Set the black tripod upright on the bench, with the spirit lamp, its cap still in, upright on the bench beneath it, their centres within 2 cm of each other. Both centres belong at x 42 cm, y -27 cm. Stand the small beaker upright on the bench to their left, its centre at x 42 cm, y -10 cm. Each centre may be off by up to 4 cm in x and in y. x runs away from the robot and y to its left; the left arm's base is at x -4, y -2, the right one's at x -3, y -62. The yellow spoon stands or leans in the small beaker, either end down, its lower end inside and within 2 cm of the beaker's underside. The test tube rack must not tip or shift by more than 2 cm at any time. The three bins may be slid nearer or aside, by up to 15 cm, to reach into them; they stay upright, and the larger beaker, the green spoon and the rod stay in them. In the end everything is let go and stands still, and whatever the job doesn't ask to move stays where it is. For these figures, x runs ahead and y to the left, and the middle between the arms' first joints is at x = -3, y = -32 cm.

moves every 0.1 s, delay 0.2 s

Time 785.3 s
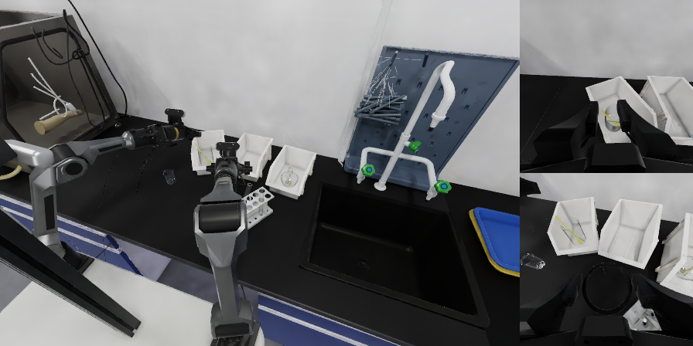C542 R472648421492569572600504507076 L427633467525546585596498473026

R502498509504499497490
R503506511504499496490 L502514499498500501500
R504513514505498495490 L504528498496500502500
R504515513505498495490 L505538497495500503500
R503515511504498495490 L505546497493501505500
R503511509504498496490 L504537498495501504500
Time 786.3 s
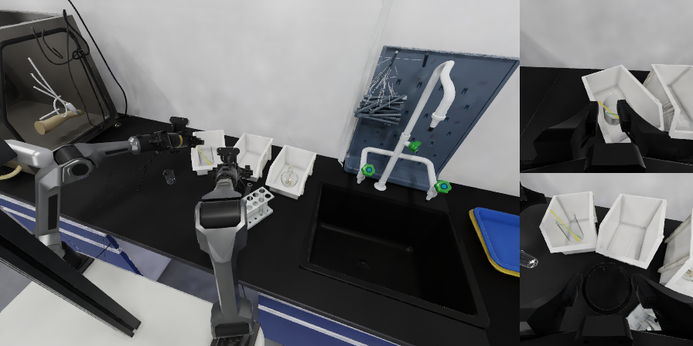C542 R472654423493568573600502508077 L428643466523552582596499473026

R502504506502498497500 L501510500
R502506505501498496500 L501510500
R503506505501499497500 L501510500
R503506505501499497500 L501510500
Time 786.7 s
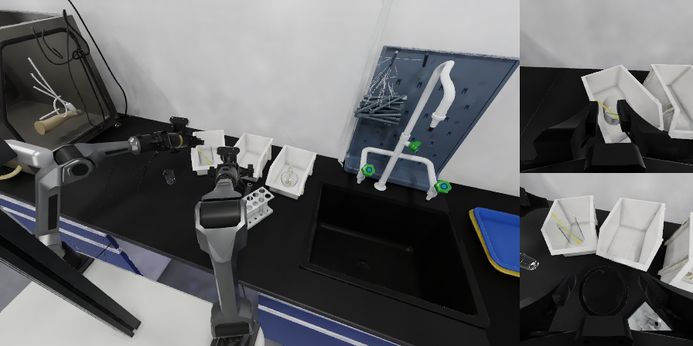C542 R472653423493567574600502508098 L428643466523552582596499473026

R503494503501499496500 L501510500
R504482501501499496500 L501509500
R511471501500501496500 L501507500
R518462501500502496500 L500505500
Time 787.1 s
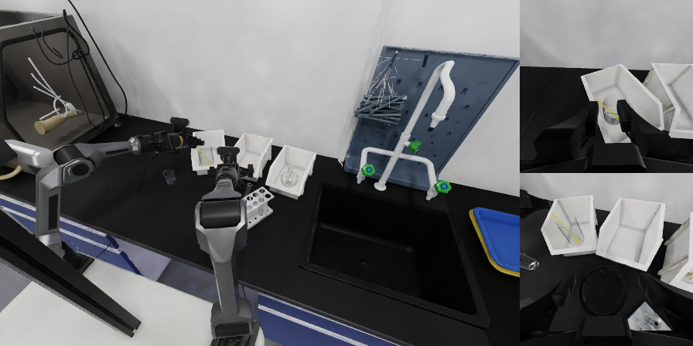C542 R472652423493567574600502508098 L429644466524552582596499473026

R518471502500502496500 L500504500
R529485505498505496483 L500504500
R538497509496508497483 L500503500
R547501512495510497491 L500503500
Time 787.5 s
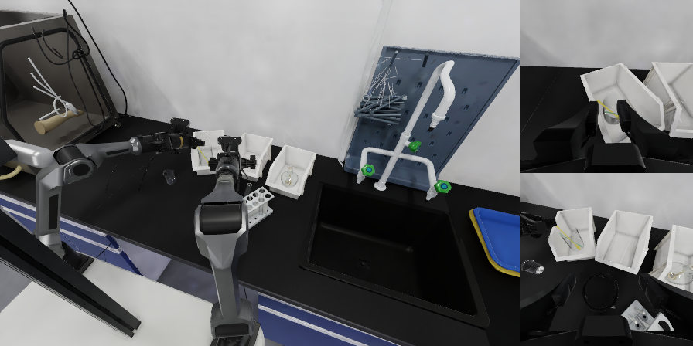C542 R475641423495567574600502506094 L429644466524552582596499473026

R551506513494511497487 L500503500
R552509513493510497487 L500503500
R551510513493510497494 L500503500
R551510512493511497488 L500503500
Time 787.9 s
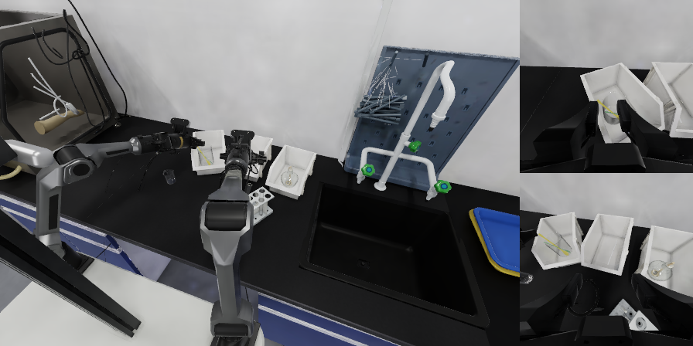C542 R488638426502570572600503495072 L429644466524552582596499473026

R551509511492511497489
R550509509492511497494
R551509509492511498489
R552509508492511498489
